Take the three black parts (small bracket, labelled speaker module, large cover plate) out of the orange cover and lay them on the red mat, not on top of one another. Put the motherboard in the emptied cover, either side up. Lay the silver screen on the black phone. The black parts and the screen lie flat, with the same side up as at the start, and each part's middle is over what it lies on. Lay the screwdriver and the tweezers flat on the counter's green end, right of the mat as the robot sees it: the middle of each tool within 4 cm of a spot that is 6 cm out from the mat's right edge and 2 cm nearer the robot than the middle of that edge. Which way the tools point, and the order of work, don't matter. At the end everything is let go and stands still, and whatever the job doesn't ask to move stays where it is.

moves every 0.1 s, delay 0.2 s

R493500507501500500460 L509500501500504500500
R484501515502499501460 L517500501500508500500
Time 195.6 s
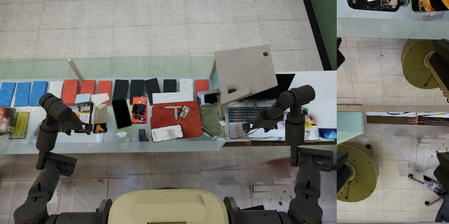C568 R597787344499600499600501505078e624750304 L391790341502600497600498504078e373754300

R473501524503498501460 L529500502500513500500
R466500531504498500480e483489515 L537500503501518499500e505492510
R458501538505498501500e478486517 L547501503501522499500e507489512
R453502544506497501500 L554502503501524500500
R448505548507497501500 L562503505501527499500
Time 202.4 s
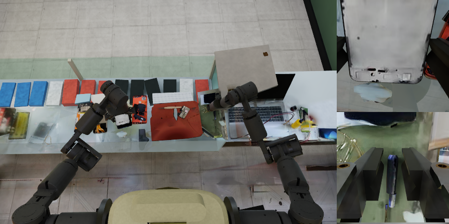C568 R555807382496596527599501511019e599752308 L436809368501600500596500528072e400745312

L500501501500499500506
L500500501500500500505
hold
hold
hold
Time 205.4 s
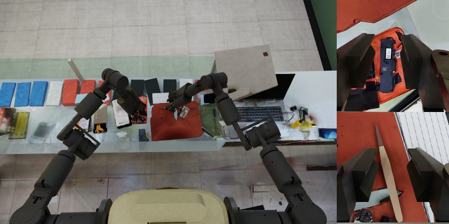C568 R494803385456589510520499598030e571731317 L464804367532593483460497409026e402727320

hold
R502501499 L501502499
R503503497500499499500 L503503498
R503505496 L504506497
R503506496 L504508498
R502506498 L502507499
R501506499 L501506500
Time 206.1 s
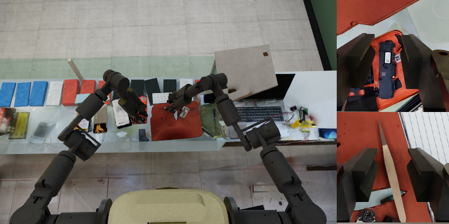C568 R494804384456589510520498598030e572733317 L465806366531593483459498409026e403728320

R500504500 L500505500
R500502500 L500503500
R500500500500500500470 L500501499500500500482
R500500500500500500470 L500500499500500500482
R500500500500500500482 L500501499500500500489
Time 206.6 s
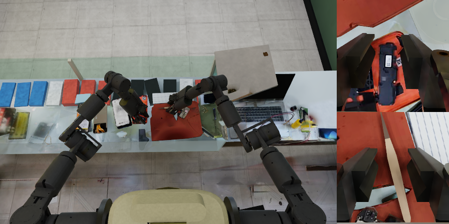C568 R495807383456589510520499598024e573734316 L466808366532593484459498409023e403729319

R500500500500500500490 L500501500500500500491
R500500500501500500490 L499500500500500500491
R500500500500500500490 L499500500500500500491
hold
hold
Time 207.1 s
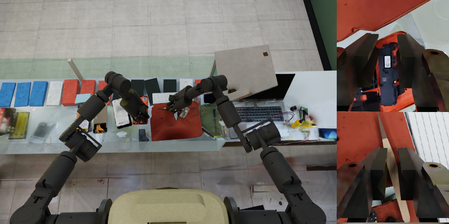C568 R495806383456589510520498598010e573735316 L467808366532593484458499409018e403729319

hold
hold
R500494500 L500495499
R501487500 L500489499
R511485496501508500490 L509485494
R521486493501516500490 L519483488
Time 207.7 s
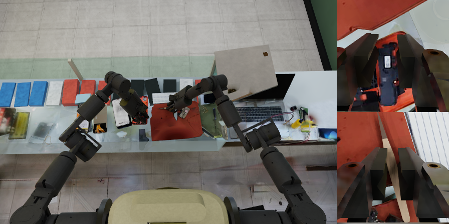C568 R495806383456589510520499598010e573734316 L466808366532593484458498409018e403729319

R536496487500523500490 L529490480
R545500485500530500490 L538497475500500499490
R554504481500535499490 L539502474
R559503479501539500490 L537504476500500499490
R559503480501538500491 L525509484e506506497
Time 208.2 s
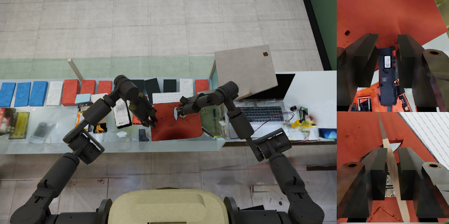C568 R512800378464589528561499579010e589750309 L480802357532593484459498409018e407732318

R557502480500538499491 L513513491e501505498
R549503482500533499491 L505510496
R542505485501528499491 L501508499
R529511490501519500491 L500504500500499499514
R516516494500511500491e508506492 L500501499500499499511
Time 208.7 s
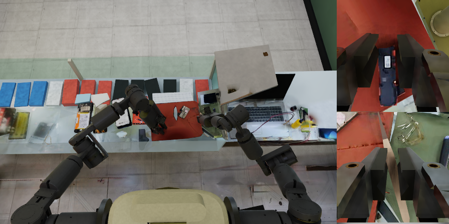C568 R541801368491589545598499521010e598763298 L490806351533593484459499409018e411735316

R508514497500505500491e508501497 L500500499500500500509
R502510500
R500505500500500500514
R500501500499500500511
R500500500500500500510
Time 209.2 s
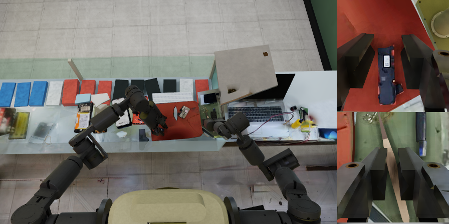C568 R548807366498588547600499506011e601766294 L490807350534593484459499409027e410736316

hold
Re503497503
Re502497504
hold
hold
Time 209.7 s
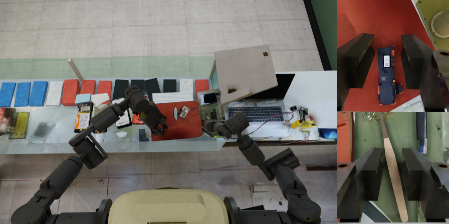C568 R548807366498588547600499506019e602765294 L490807350534593484459499409027e410736316

hold
R500494500 L500495501
R501488500 L500489501
R504477498494500499500 L492487509500499499500
R507468495490499499500 L483486517499498499500
R510463494485499500500 L472492527499496499500
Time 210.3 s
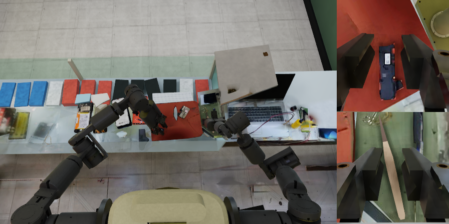C568 R549804366499589545600498506019e601763297 L489804351534593484460499408027e410735317

R514464491480499500500e494458537 L466498534500495498500
R514470492480499500500e496459531 L464500535500494498500
R515478491480498499500 L466500534499494498500
R512489493484499500500 L475503525499496498500
R508496496489500500500 L484505517
